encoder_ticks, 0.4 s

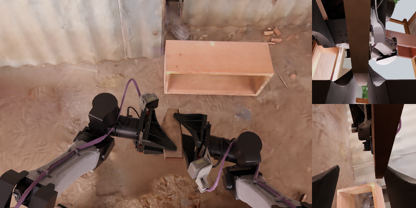R joints 6 73 10 66 -70 -65, 254 -54 185, 24 97 2, 36 -11 93, 71. L joints -24 83 33 40 75 -96, 182 -39 233, -16 -99 -4, 25 -8 97, 13. Camera -1 6 864, 43 -1 -90, 0 -100 1
2112,2874,2164,2793,1253,1308,71,1777,2991,2429,2503,2906,958,13

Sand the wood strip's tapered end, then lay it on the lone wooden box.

2125,2876,2178,2806,1262,1304,70,1763,3006,2421,2501,2894,943,0
